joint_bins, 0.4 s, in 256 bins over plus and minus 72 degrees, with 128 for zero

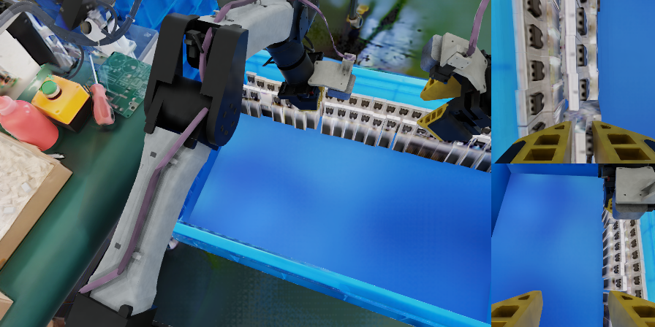R joints 4 127 95 -54 -45 -84, 422 -85 252, 0 71 -71, 100 -1 -1, 46. L joints -9 161 130 -54 20 85, 517 96 96, 3 -35 -94, -100 7 -6, 14. Camera 56 14 745, 40 25 -88, 28 -95 -14

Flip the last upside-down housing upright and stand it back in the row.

128 128 128 128 128 128 124 128 129 128 129 128 128 0
